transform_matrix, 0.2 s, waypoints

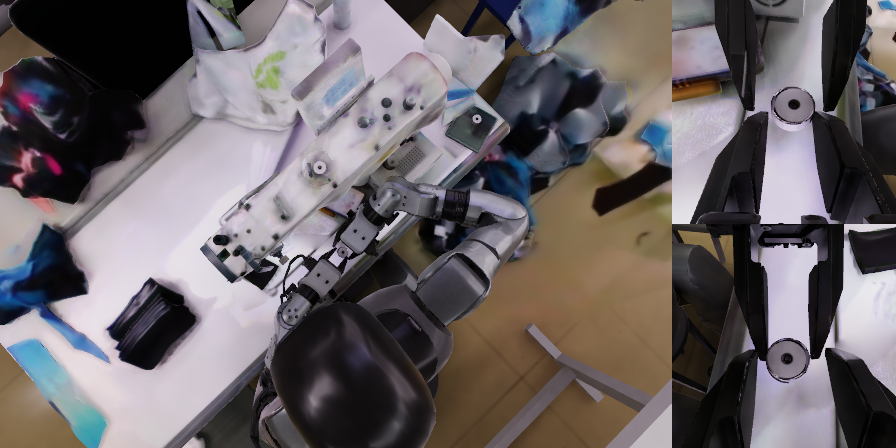R 131 -67 74, -11 80 -59, 99 14 0, 36. L 126 -50 66, 13 -85 -51, -99 -15 0, 24. Camera 147 -59 792, 5 -4 -100, -66 -75 0
right matrix: -0.078 0.990 -0.114 0.131 0.581 0.138 0.802 -0.067 0.810 -0.004 -0.586 0.074; gripper: 0.036
left matrix: 0.075 -0.989 0.126 0.126 -0.506 -0.147 -0.850 -0.050 0.859 0.001 -0.511 0.066; gripper: 0.024

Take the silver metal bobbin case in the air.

right matrix: -0.080 0.989 -0.122 0.129 0.573 0.146 0.807 -0.067 0.816 -0.006 -0.578 0.074; gripper: 0.037
left matrix: 0.077 -0.989 0.126 0.126 -0.506 -0.148 -0.850 -0.050 0.859 0.001 -0.512 0.065; gripper: 0.018
